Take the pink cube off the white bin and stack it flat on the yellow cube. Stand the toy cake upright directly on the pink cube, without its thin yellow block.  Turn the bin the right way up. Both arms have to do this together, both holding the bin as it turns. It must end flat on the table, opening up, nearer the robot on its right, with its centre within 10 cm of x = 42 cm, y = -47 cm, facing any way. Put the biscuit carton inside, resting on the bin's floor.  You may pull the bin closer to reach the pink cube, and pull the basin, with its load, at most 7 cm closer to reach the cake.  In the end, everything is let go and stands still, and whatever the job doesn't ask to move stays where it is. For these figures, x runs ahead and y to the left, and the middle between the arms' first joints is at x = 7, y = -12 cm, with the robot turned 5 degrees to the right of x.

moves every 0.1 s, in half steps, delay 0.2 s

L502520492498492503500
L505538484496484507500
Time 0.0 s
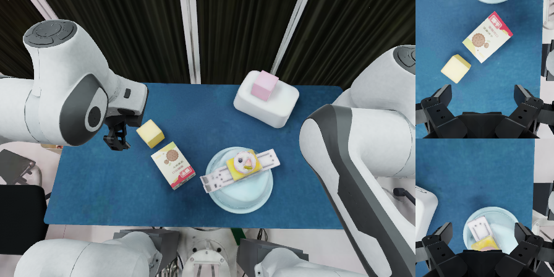C568 R570643297502600499491499400085e557557180 L446643309501600498489499401085e432557192

L508580466492464514500
L512618451489450519500
L514652439488438525500
L515670435486432529500
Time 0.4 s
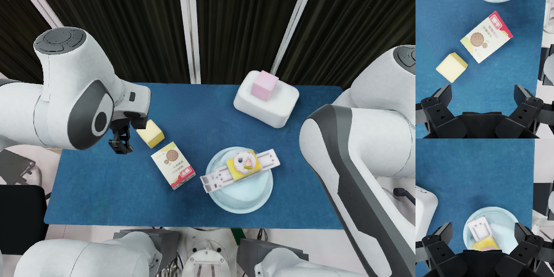C568 R570643297502600499491499400085e557557180 L448652304496600495507496400085e435557193

L517676431487430530500
L518676432489428531500
L519664439491434527500
L520654445490442525500
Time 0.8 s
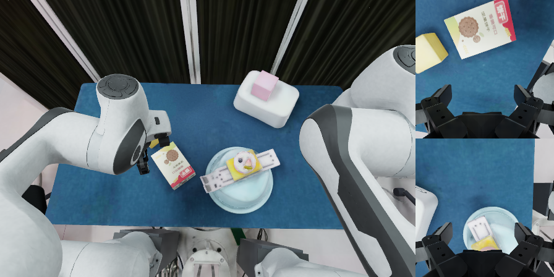C568 R570643297502600499491499400085e557557180 L449676294482598488542497409085e441554201

L517632459493456517500
L515614470493468512500
L508588482493480508500
L504566489494486506500
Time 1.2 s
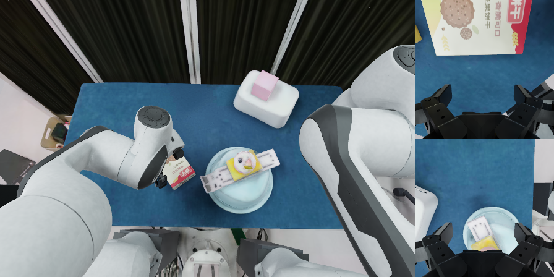C568 R570643297502600499491499400085e557557180 L451693288476596483560500420085e445551215

L503542495495492504500
L503524499
L503512502
L502508504
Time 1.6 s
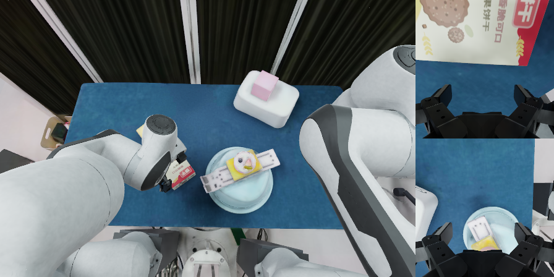C568 R570643297502600499491499400085e557557180 L451700287476595479564499423085e446550226

L503508502
L502508501
L502508501
L502508501
L502508501
L502508501
L503508499
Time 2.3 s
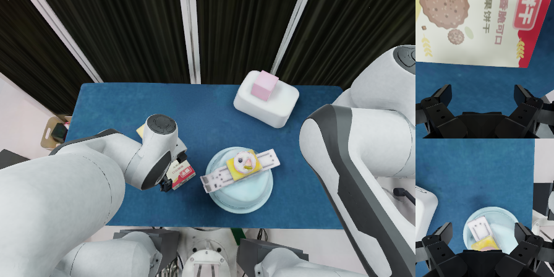C568 R570643297502600499491499400085e557557180 L452700287476595479564500423085e446550227

L503508499
L503506499
L502504501
hold
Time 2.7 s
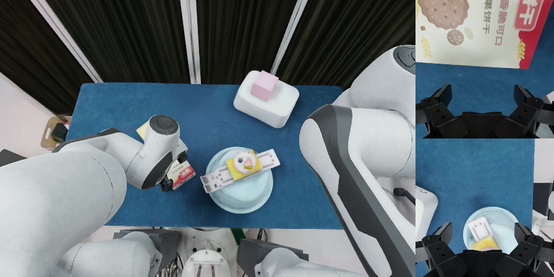C568 R570643297502600499491499400085e557557180 L452701287475594479564500423085e446550228

hold
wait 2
L495514504
L492526507
L494538506
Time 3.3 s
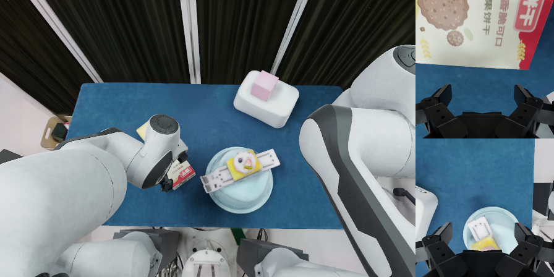C568 R570643297502600499491499400085e557557180 L452701287475594479564500423085e446550230

L502548504
L511544504
L518536508
L524522514
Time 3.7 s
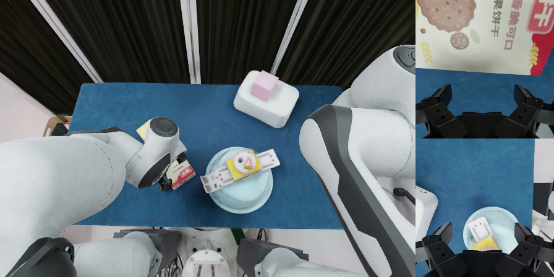C568 R570643297502600499491499400085e557557180 L450706288474594480564501423085e445551237

L528510519498496499500
L535502520501488498500
L539498520501480498500
L549498523505470496500
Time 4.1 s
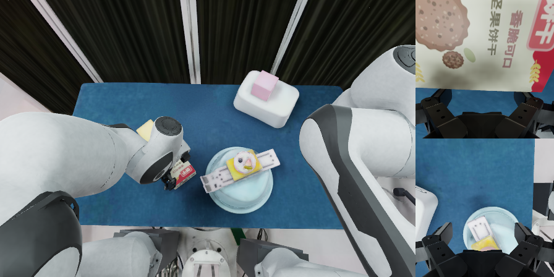C568 R570643297502600499491499400085e557557180 L454709290476595479566500425085e444552245

L561498526507462492500
L574498536511454485500
L583498543517448482500
L582500554523450481500
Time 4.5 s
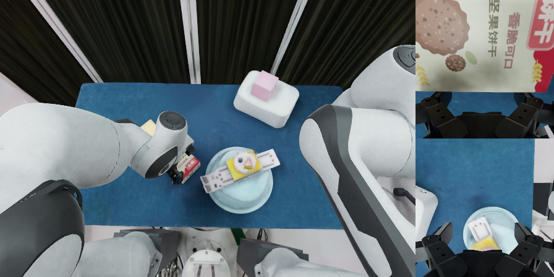C568 R570643297502600499491499400085e557557180 L461709295481596480577502436085e444553248

L578500561525452480500
L567500568525468480500
L555498573526480483500
L546498577522490485500
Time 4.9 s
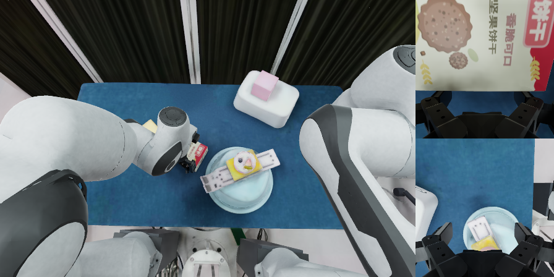C568 R570643297502600499491499400085e557557180 L473709306496600493590501457085e443554252

L537500579520496489500
L532500576514498492500
L532502576509500496500
L528502572
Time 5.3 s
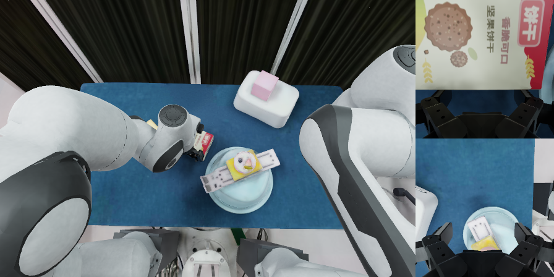C568 R570643297502600499491499400085e557557180 L479709315501600502591500459085e443556257

L527500566
L521500556
L515500546
L508498535
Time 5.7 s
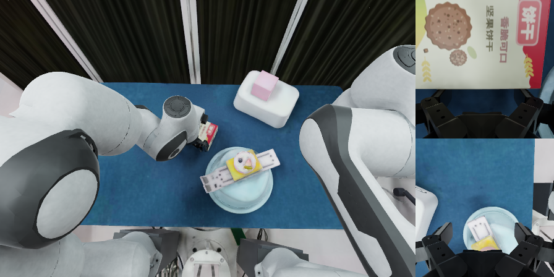C568 R570643297502600499491499400085e557557180 L483709325503600504591499460085e443558263

L504498525
L497494512
L492490502
L488482493
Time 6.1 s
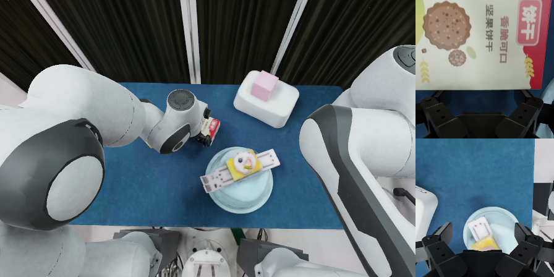C568 R570643297502600499491499400085e557557180 L485710328504600504591498460085e443560266

L485474487
L485474487
L485474487
L485474487
L483474486
L485474489
L489476496
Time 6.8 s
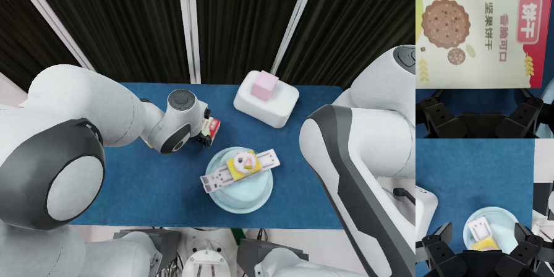C568 R570643297502600499491499400085e557557180 L485710327503600503592498460085e443559265

L491480499
L495484501
L496486502
L496486502
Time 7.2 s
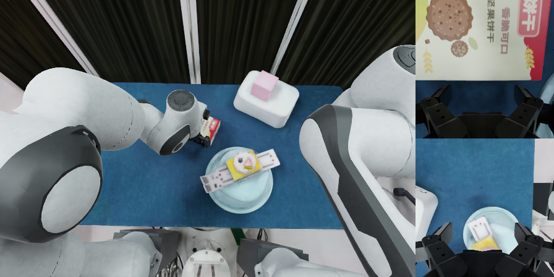C568 R570643297502600499491499400085e557557180 L484708326502600504592499460085e443558263

L496486502
L496486502
L496486502
L496486502
L496486502
L497490501
L498494499
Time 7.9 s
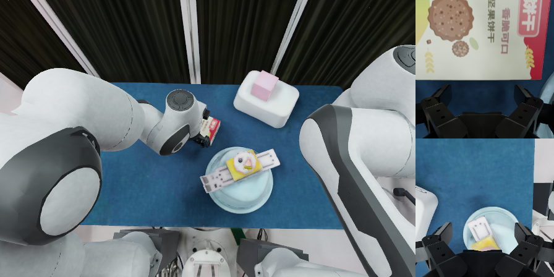C568 R570643297502600499491499400085e557557180 L483707326502600504591499459085e443558262

hold
hold
hold
hold
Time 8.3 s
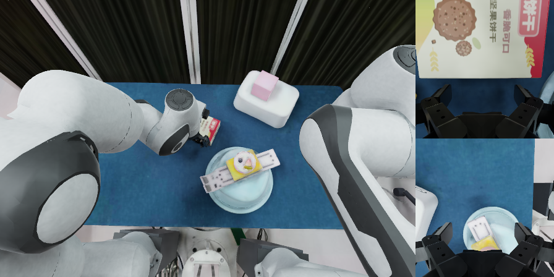C568 R570643297502600499491499400085e557557180 L483707326502600504591500459085e443557261

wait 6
R481508501 L499480502
R463514500 L499460502
R423530502 L501418503500502500500
R386546501 L502384504501504503500
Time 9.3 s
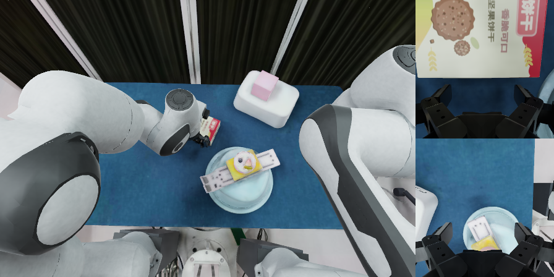C568 R569643297503600499492499400085e557557180 L483706326503600504591499459085e444556258

R359562500500502504500 L516370516502506504500
R346570499 L530372531502506504500
R357574500 L567396557502506504500
R370574501 L601424577499506502500
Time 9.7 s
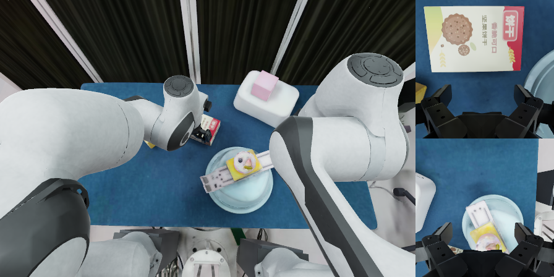C568 R548649297502600501493501400085e557557181 L487686328502600504590500457085e446552246

R401576503 L628448594496506500500
R425578505497502505500 L642466607495504501500
R453568505497504505500 L647480617495502501500
R471558502495504504500 L648490624493502500500
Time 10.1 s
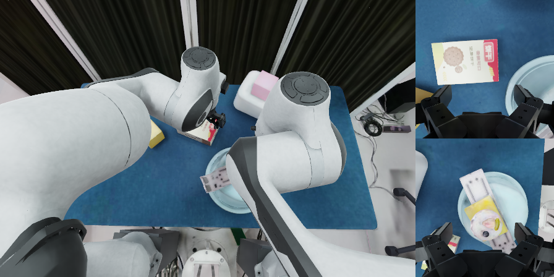C568 R534657297502600502493502400085e557555185 L501674335501600505588501452085e447553246

R482540499495504504500 L647494629493502500500
R487526499496504502500 L643492633493500500500
R488516497 L638490637496498502500
R488512497 L634488640497498505500
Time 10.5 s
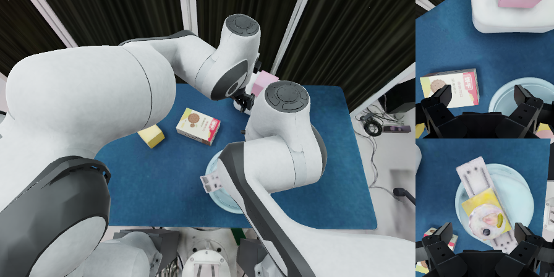C568 R532663298502600501493501400085e557553190 L523667348502600502585499448085e451559262

R488512497 L623494635
R489512498 L612500629500496504500
R489512498 L590522616500494504500
R489512498 L570542607501494505500
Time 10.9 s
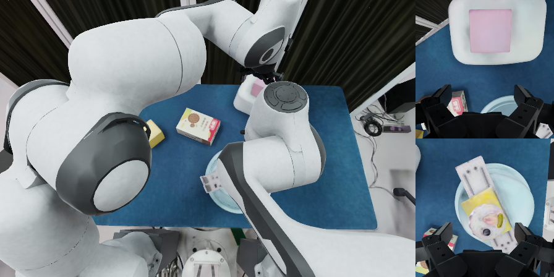C568 R532663298502600501493501400085e557553190 L544660360502600499583498445085e459571276

R489512498 L540556590501492505500
R489512498 L521562576503490506500
R490512497 L501552563506490506500
R492510498 L488538553506490506500
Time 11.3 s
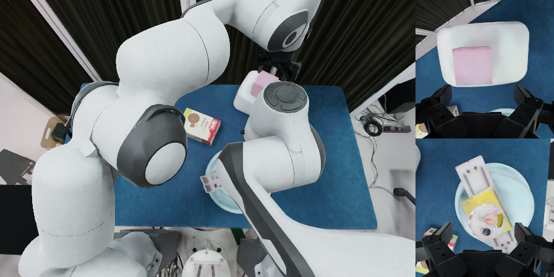C568 R531663298501600501492501400085e557553191 L555663368503600497583496444085e468583284

R497508498 L482526547508492507500
R498504499 L480520544508492507500
L481520542507492508500
L479524541507492508500
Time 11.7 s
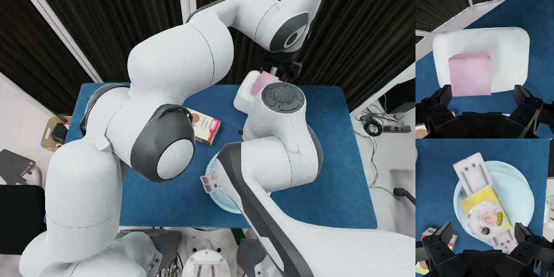C568 R530664298501600500492500400085e557553192 L556664369503600497583495444085e470587286

L479526541507492508500
L479528541507492508500
L479528541507492508500
L479528541508492507500
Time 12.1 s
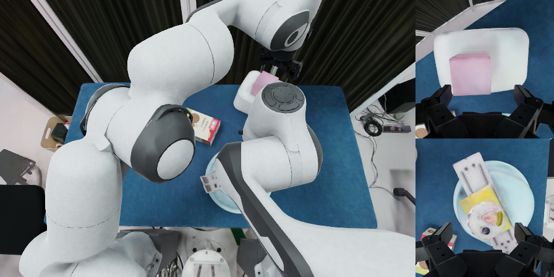C568 R530664298501600500491500400085e557553192 L556664369503600497583496444085e470587287

L481528542508492507500
L481528542508492507500
L481528542508492507500
L481528542508492507500
L481528542508492507500
L483526537506492506500
L492520526503494502500
L499510513
L502502508
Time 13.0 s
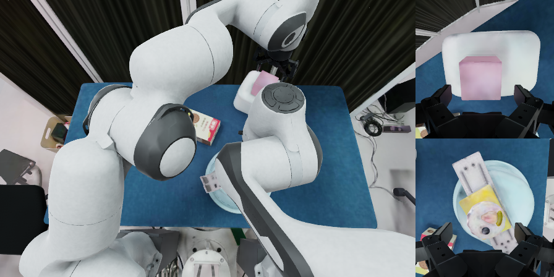C568 R530664298501600500491500400085e557553192 L553667373500600499584499446085e470589288

L501496505
L501496505
L501498503
hold
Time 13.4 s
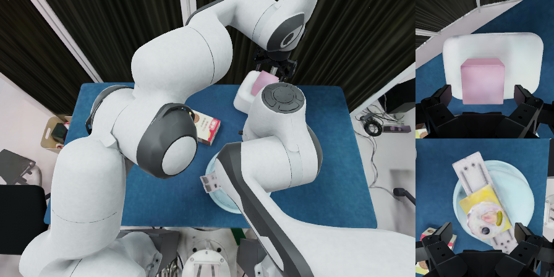C568 R530664298501600500491500400085e557553192 L553667374500600499584499446085e471590288

hold
L499508502
L498518499
L498536499
L498550496
L496560495
L493562496
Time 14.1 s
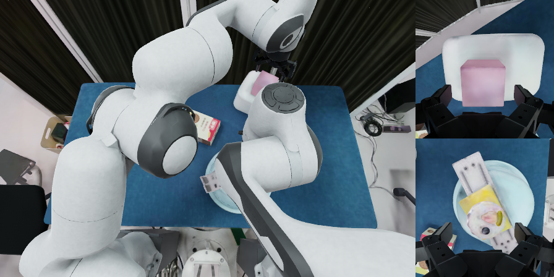C568 R530664298501600500491500400085e557553192 L554670374501600499584499447085e471591289

L493556496
L492548498
L495534497
L495524497
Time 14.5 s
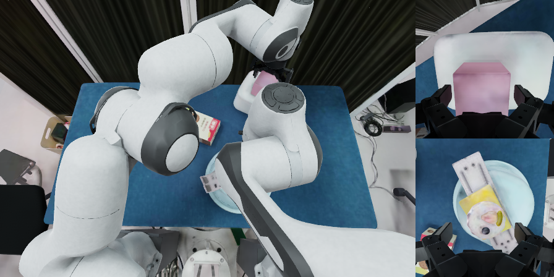C568 R530664298501600500491500400085e557553192 L554680374501600499584499446085e471593290

L495514497
L494506499
L494502499503500502460
L494502499503500502460
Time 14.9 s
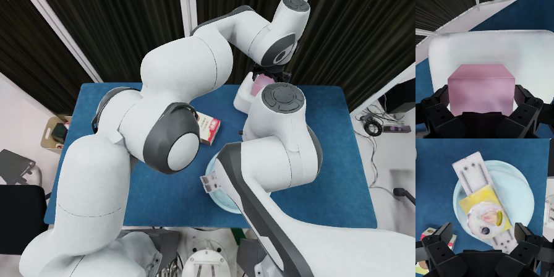C568 R530664298501600500491500400085e557553192 L554682374501600499584499446085e471594291

L494502499502500501460
L494502499502498501460
L494502499502498501460
L494502499502498501460
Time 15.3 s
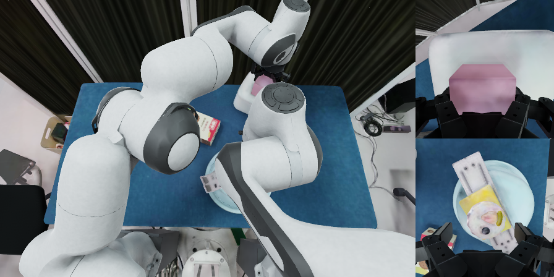C568 R530664298501600500491500400085e557553192 L554682374500600499584499446064e471594290

L495502497502500501460
L495502497
L495502497
L495502497
L495502497
L495478497
L493456496
L480428491
L467402485
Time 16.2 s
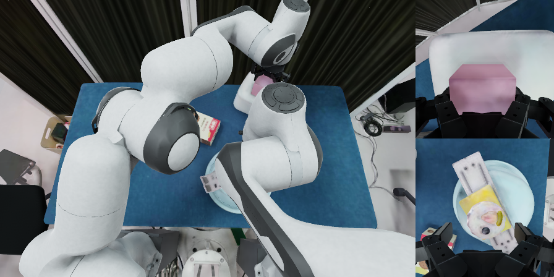C568 R530664298501600500491500400085e557553192 L554682374501600499584499446064e471593290

L424414468499504502490
L386436450496506502490
L345468429493510500490
L323490414492514498490
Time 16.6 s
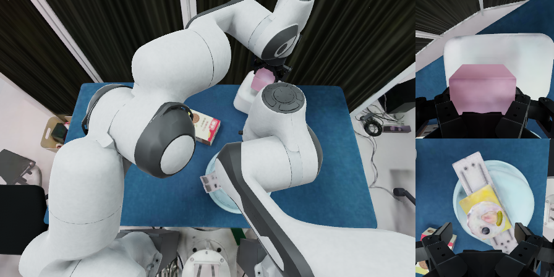C568 R530664298501600500491500400085e557553192 L548671375499600503584503446064e466585286

L313502404493514496490
L311506396493516496490
L316504391495516497490
L322500393497516498490
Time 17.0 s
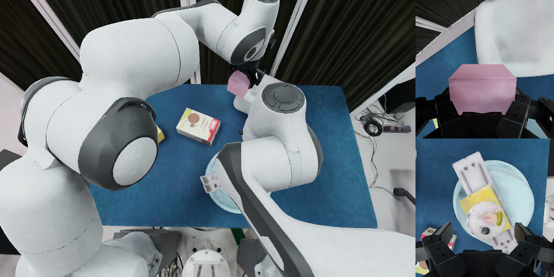C568 R530664298501600500491500400085e557553192 L522672368499600501581502442064e454570277

L327498396498514496490
L331498400498514496490
L331500405499514497490
L330500411499514497490
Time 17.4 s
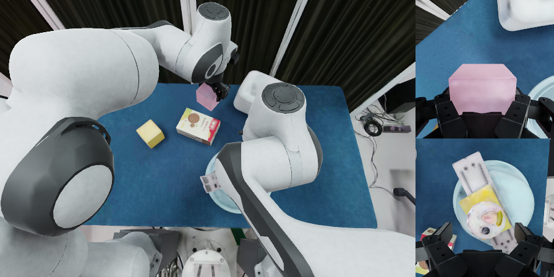C568 R530664298501600500491500400085e557553192 L495675356499600500577501436064e445559262

L330500414500514496490
L334500416500514496490
L347500421502512497490
L362502427502512497490
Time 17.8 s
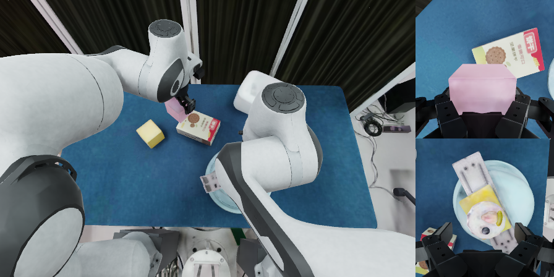C568 R530664298501600500491500400085e557553192 L467677345498600499573500432064e442553249

L393510438503510495490
L418518450501510494490
L449522464501508494490
L473522475501506494490
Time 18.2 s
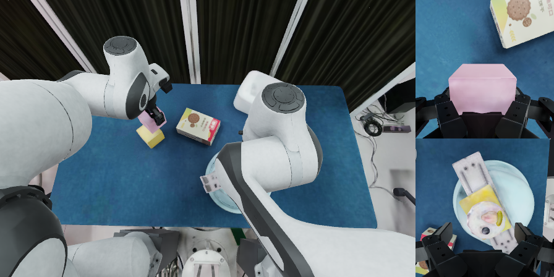C568 R530664298501600500491500400085e557553192 L446679337498600500570501429064e440551240

L494512487501504494490
L504502493500504496490
L508498498500504496490
L507494500500504496490
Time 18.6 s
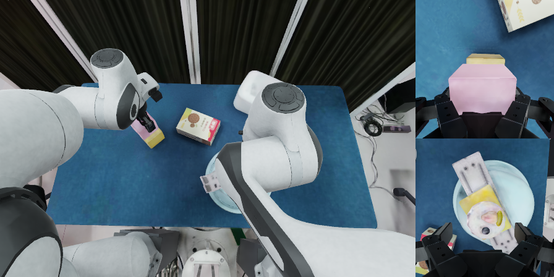C568 R530664298501600500491500400085e557553192 L442683334498600500569501428064e440550239

L507496500500504496490
L507496500500504496490
L507496500500504496490
L507496500500504496490
L507496500500504496490
L507496500
L505496499
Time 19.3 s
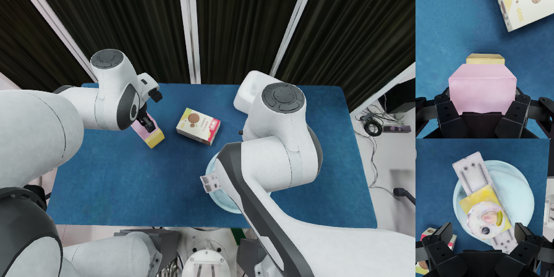C568 R530664298501600500491500400085e557553192 L442683334498600500568501427064e440550239

L504496498
L503496499
L501496498
L501496498
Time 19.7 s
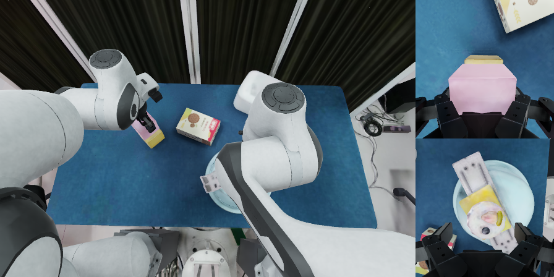C568 R530664298501600500491500400085e557553192 L443683334500600500568500427064e440550239

L501496498
L501496498
L501496498
L501496498
L500496500
L499496497
hold
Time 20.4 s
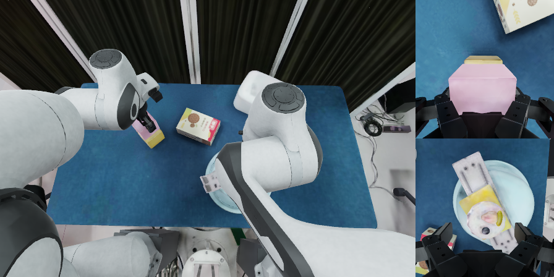C568 R530664298501600500491500400085e557553192 L443682334500600500568500427064e440550239

hold
hold
hold
hold
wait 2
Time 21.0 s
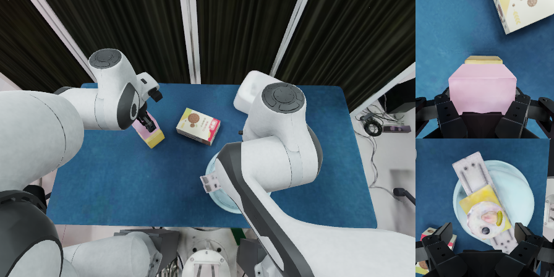C568 R530664298501600500491500400085e557553192 L443682334500600500568500427064e440550238

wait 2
R497510498
R493520496
R490536497
R489552496
R490560497 L501510503
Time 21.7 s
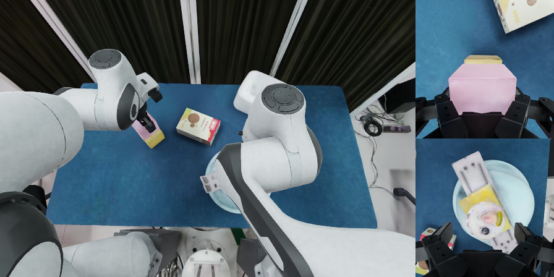C568 R530666297501600500492500400085e557552193 L443682333500600500568500427064e440550238

R492564498 L501522505
R491560499 L501532505
R493554500 L502544508
R493542500 L503546511
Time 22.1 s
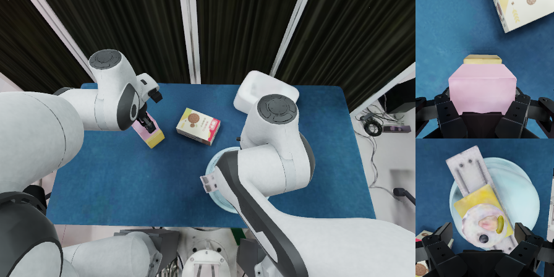C568 R530674297501600500492500400085e556551197 L443683333500600500568500427064e440550239

R495530501 L504548514
R495518501 L503540515
R495510501 L502532517
R495504501502500501460 L502526517500500500521
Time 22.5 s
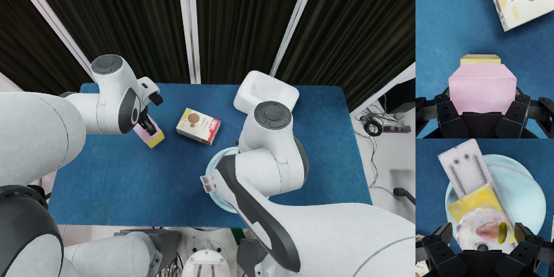C568 R529679297500600500492500400085e556551202 L443686332500600500568500427064e439551240

R496504502502500501460 L500520516500500500521
R496504502500500500460 L500518516499500502521
R496504500500500500460 L500514516499500502516
R497506498500500500460 L500512516
